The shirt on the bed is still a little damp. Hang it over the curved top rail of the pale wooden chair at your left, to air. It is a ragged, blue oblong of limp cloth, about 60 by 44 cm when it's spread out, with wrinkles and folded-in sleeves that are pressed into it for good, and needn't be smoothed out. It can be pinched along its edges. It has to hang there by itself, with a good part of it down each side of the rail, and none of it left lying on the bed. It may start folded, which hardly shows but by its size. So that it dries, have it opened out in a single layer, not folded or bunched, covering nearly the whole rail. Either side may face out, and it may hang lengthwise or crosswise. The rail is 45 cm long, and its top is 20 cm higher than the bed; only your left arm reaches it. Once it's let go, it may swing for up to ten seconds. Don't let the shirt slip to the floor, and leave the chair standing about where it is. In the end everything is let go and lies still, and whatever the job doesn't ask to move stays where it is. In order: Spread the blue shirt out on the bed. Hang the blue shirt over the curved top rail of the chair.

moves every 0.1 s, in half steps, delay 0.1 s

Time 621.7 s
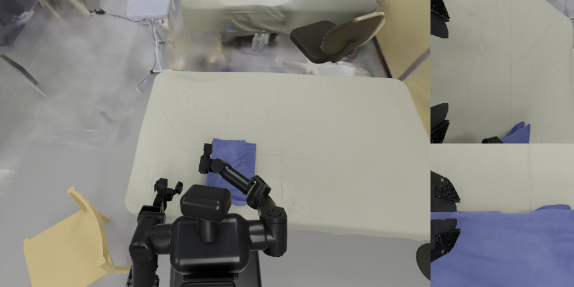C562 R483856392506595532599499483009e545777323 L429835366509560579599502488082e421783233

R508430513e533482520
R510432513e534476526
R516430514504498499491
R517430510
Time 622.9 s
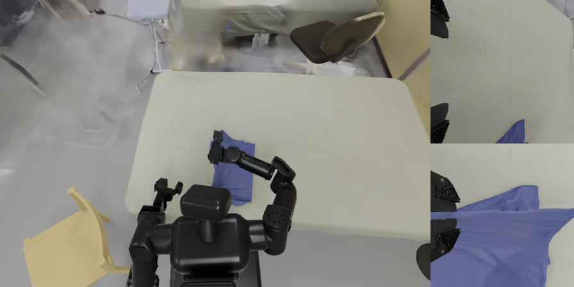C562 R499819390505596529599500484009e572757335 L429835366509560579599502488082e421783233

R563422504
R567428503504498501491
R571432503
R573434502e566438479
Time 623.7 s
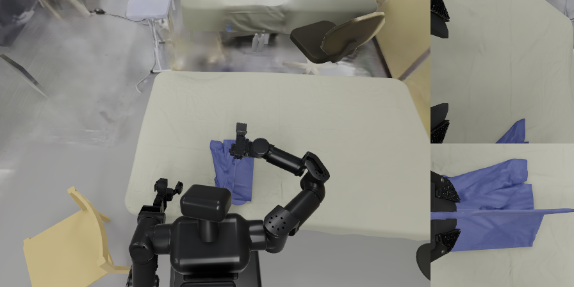C562 R527798387504596528599500486009e598735328 L429835366509560579599502488082e421783233

R559466500e542454468
R555468503e536452471
R557474502
R562478498504498499491
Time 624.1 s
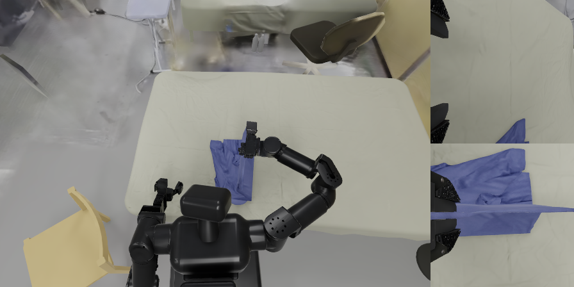C562 R539793386504596529599500486009e606729321 L429835366509560579599502488082e421783233

R559482500
R557482501
R563482500
R559484502
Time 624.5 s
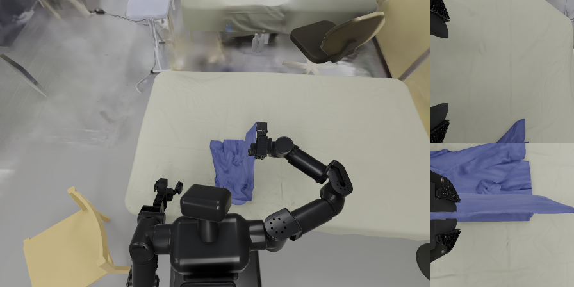C562 R551791384504596529599500487009e612725313 L429835366509560579599502488082e421783233

R559490502504500499491
R567494501e519480461
R563494502
R563498502502500498491
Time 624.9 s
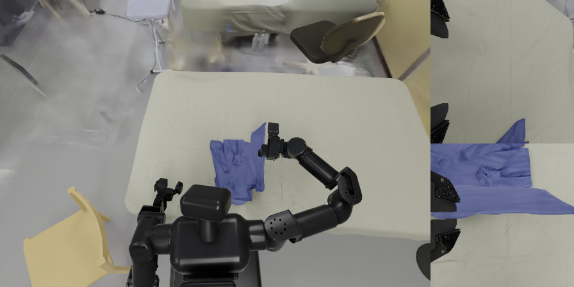C562 R563791383503596529599500488009e616722305 L429835366509560579599502488082e421783233

R569502501
R564502499
R563508500
R566514499
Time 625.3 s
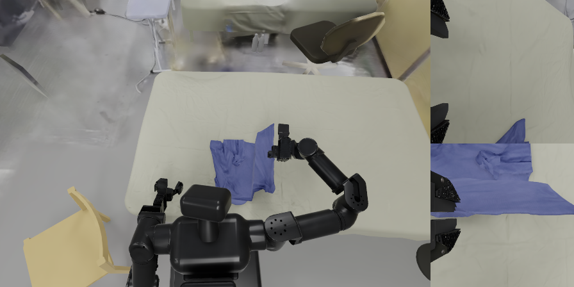C562 R576792381503596529599500489009e619721299 L429835366509560579599502488082e421783233

R563514500502500500491
R561516500
R566520497
R562518498
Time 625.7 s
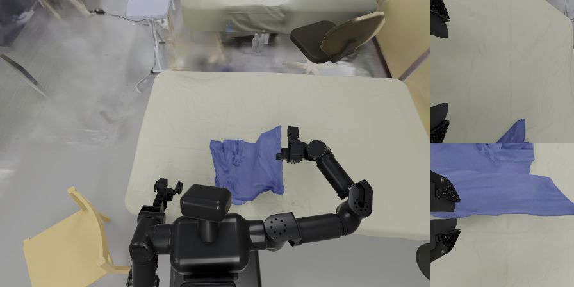C562 R588796380502595530599501490009e620720294 L429835366509560579599502488082e421783233

R556522499
R558530498504500499491
R554528497
R552528497
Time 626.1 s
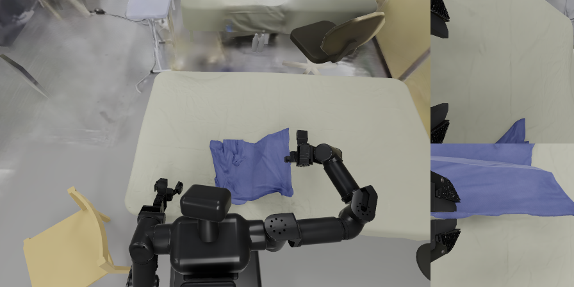C562 R600802379503595531599500490009e621720290 L429835366509560579599502488082e421783233

R554534499
R550532497
R546534498
R550542499504500499491
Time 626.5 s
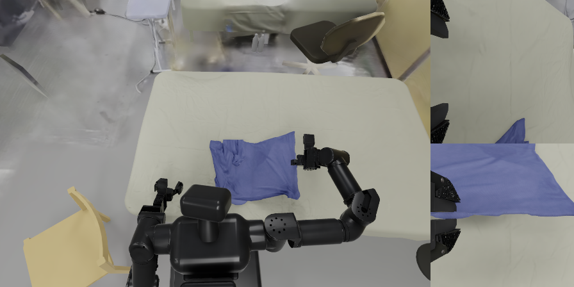C562 R610810377502595530600501490009e621720288 L429835366509560579599502488082e421783233

R546538498
R544540498
R545546502
R540542501
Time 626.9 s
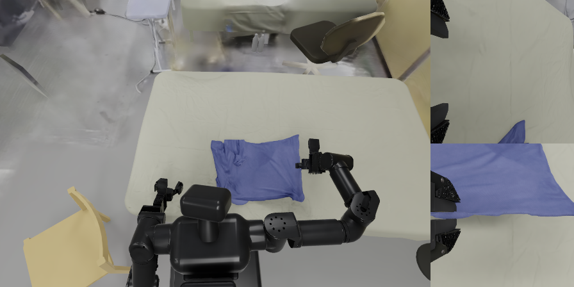C562 R619819376502595531600501490009e622721287 L429835366509560579599502488082e421783233

R536544501502498498491
R537552503
R531548502
R531550502
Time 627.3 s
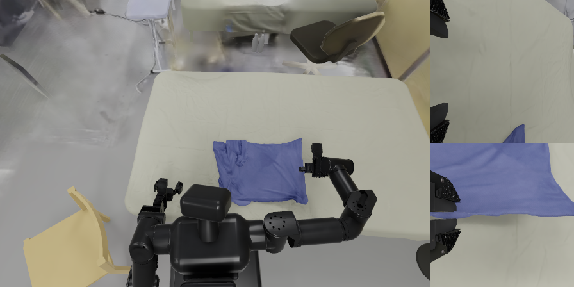C562 R626829375502595532600500491009e621723289 L429835366509560579599502488082e421783233

R533556504
R530550500
R524554501504500497491
R518560502
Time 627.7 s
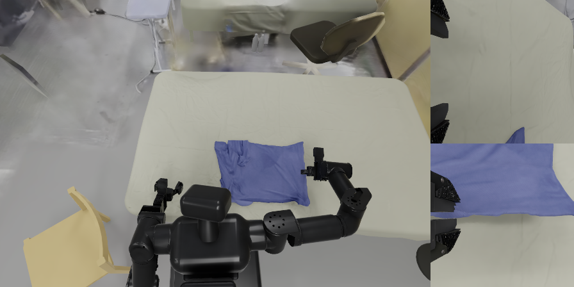C562 R632840375503595532600500490009e620727293 L429835366509560579599502488082e421783233

R512556500
R504532503
R504524503e495524505
R505526505e495526505
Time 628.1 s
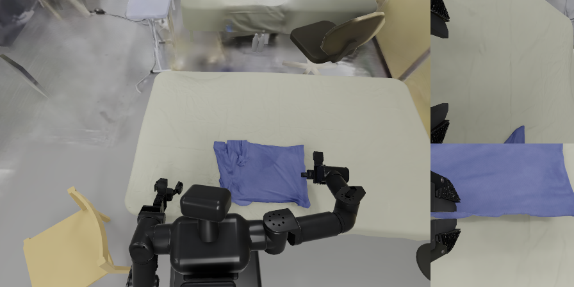C562 R635850374503594533600500491009e619731296 L429835366509560579599502488082e421783233

R503526506
R503520506
R503514508
R503512508
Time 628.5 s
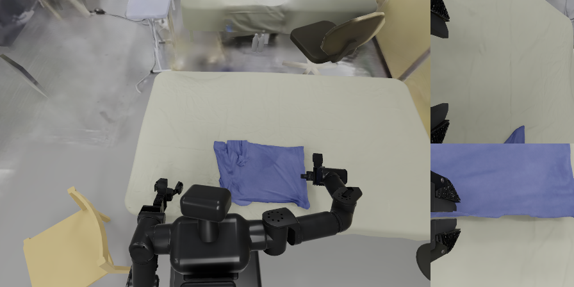C562 R636855374503594533600500490009e618735297 L429835366509560579599502488082e421783233

R503512508
R503512508
R503512508
R503508508
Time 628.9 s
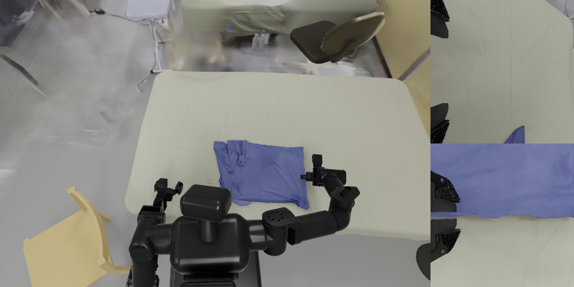C562 R636858374503594533600500490009e617736298 L429835366509560579599502488082e421783233

R503502506
R503498506
R503496508
R503496508
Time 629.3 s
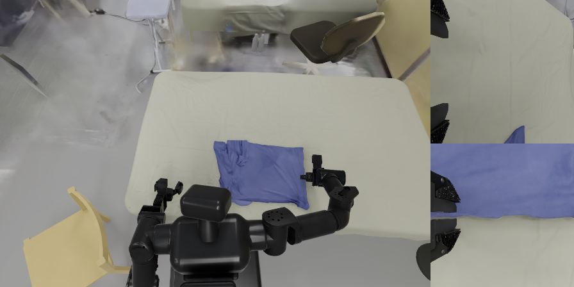C562 R636859374503594533600500490009e617737298 L429835366509560579599502488082e421783233

R503496508
R501496506
R501498506
R499498504
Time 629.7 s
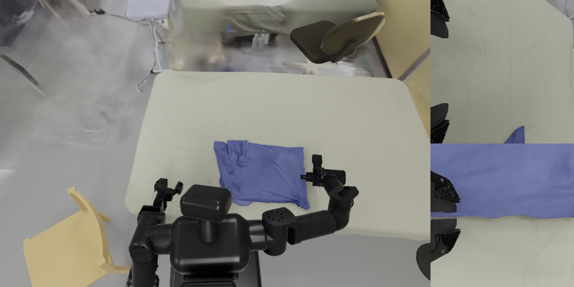C562 R636859374503594533600500491009e617737298 L429835366509560579599502488082e421783233

R499498504
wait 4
R498500500502500502529
R498500500502500502529
R499502496500500500525
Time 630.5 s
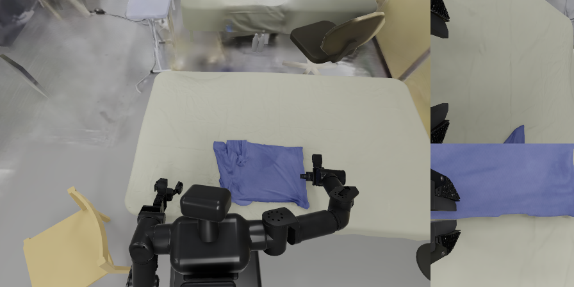C562 R636858375503594534600500491019e617737298 L429835366509560579599502488082e421783233

R500502498500500500511
hold
hold
hold
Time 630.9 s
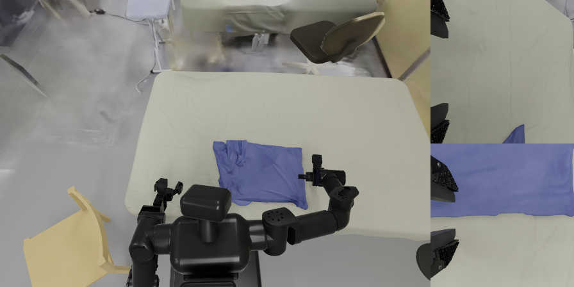C562 R636859375503594534600500491037e617737298 L429835366509560579599502488082e421783233

hold
R501466496
R501432492
R502412498
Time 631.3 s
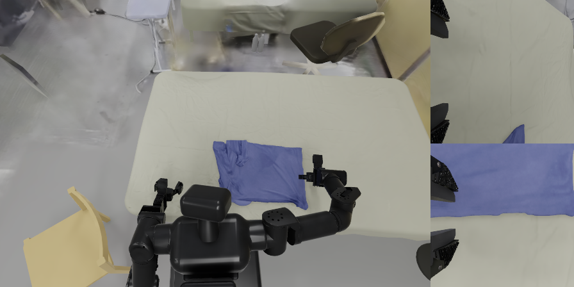C562 R637855373503594533600500491037e618734296 L429835366509560579599502488082e421783233

R494414499
R497412492
R502410486
R506408481
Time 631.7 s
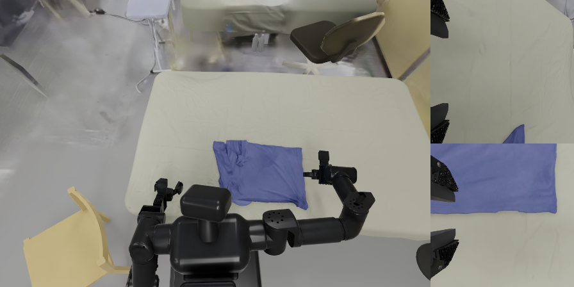C562 R637837370503594534600500491037e621724287 L429835366509560579599502488082e421783233

R507406477
R505442489
R498480502
R492500503
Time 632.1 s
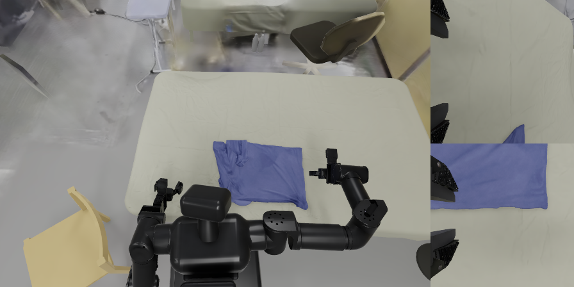C562 R640823366504594534600500490037e623717280 L429835366509560579599502488082e421783233

R496500503
R496500503
hold
hold
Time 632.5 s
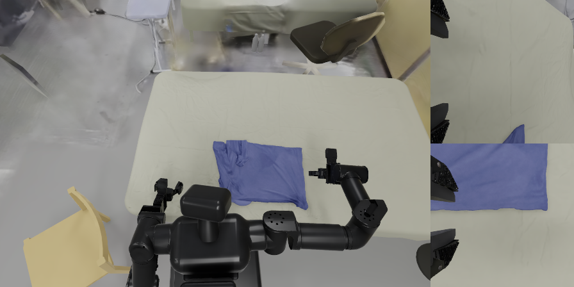C562 R639823367503594534600500491037e623717280 L429835366509560579599502488082e421783233

hold
hold
L527506508494496501460
L555512519490494499460
L574504526490496497460e513530555
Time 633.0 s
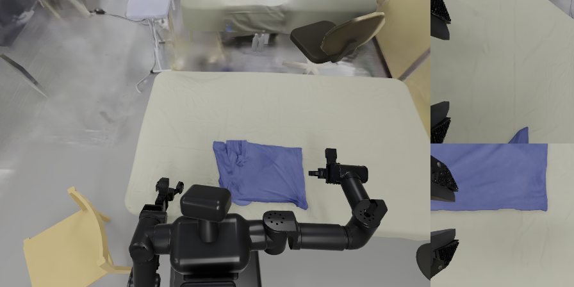C562 R639823367503594534600500491037e623717280 L432837366506563577599502490072e422785236

L570506527490494497473e510528559
L572508527490496497490
L572510525488496498500
L572508525488494500500
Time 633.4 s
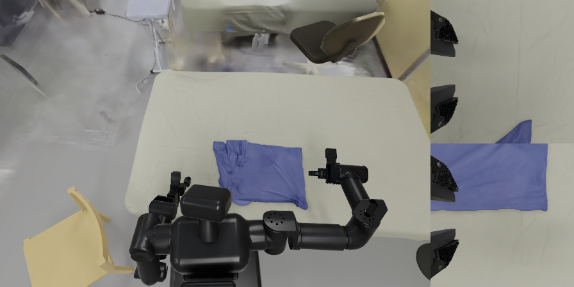C562 R639823367503594534600500491037e623717280 L445839371504570571600500494039e428790247

L572508527490494499500e543516563
L572508525490494497500e523514564
L568510525488494498500
L572510527488496498500
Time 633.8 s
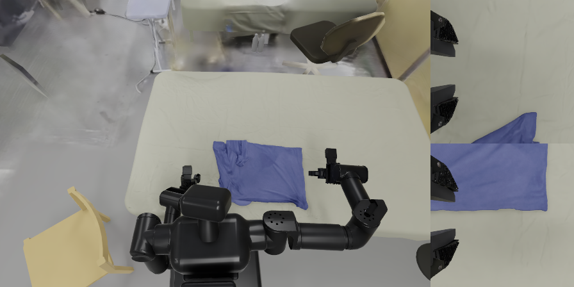C562 R639823367503594534600500491037e623717280 L459841375500576565600500500038e436794259

L570508525490496497500
L568508525490494497500
L572510525488494498500
L570510525488496500500
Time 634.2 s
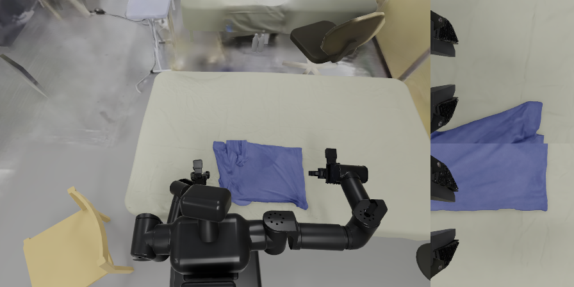C562 R639823367503594534600500491037e623717280 L472844379497582558600499506038e437794273

L568510525488496500500
L568510525488496500500
L564508524490496499500
L541502517
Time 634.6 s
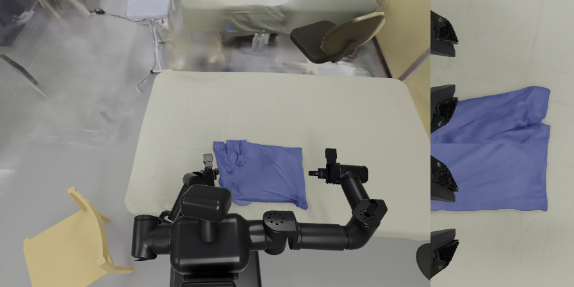C562 R639823367503594534600500491037e623717280 L485847383496587550600499510038e438792288

L532502514496498501500
L532506510494496501500e496484547
L532504512494498501500
L522504511
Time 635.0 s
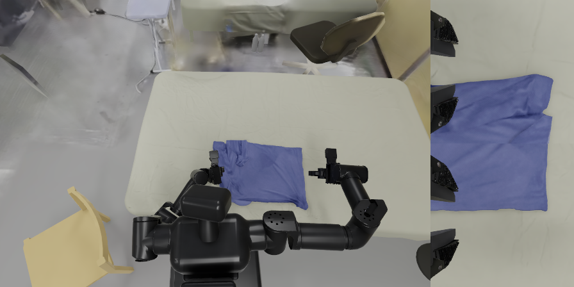C562 R639823367503594534600500491037e623717280 L493848386495589546599499512038e439790298

L519502508498498500500
L519502504496498501500
L517502506e494486529
L515500508498500500500
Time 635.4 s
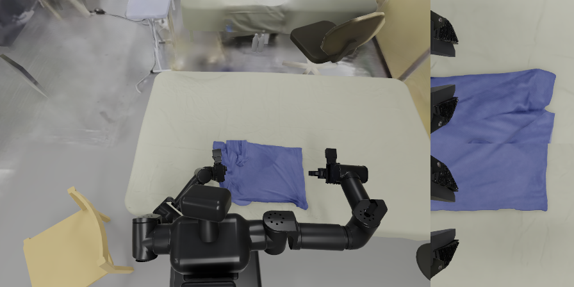C562 R639823367503594534600500491037e623717280 L497849387494590543599500513038e440787303

L509502507498498500500
L510502503
L508500501e492490517
Le492492515
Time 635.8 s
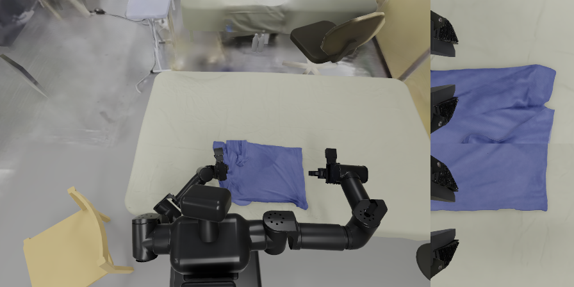C562 R639823367503594534600500491037e623717280 L499849388494590542599499514038e440786306

L496500503
hold
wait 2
L497522504
L495538509498502500500
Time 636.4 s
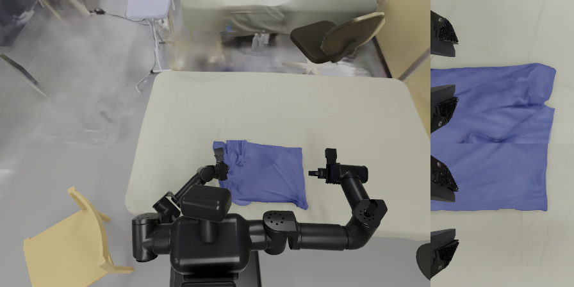C562 R639823367503594534600500491037e623717280 L499850388494590542599500514038e439785308

L493538509
L497528508e491488521
L501522506e489488522
L497518504
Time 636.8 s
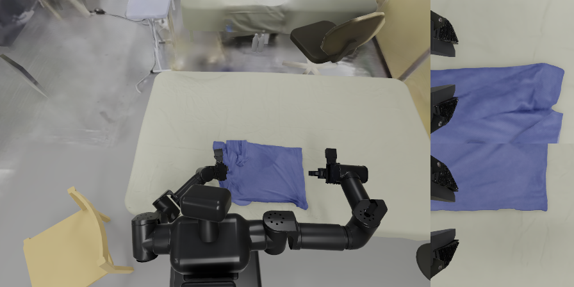C562 R639823367503594534600500491037e623717280 L498857390495591541599500514038e438784310

L499516504
L500512502
L502510502e492490515
L504512501e492488519
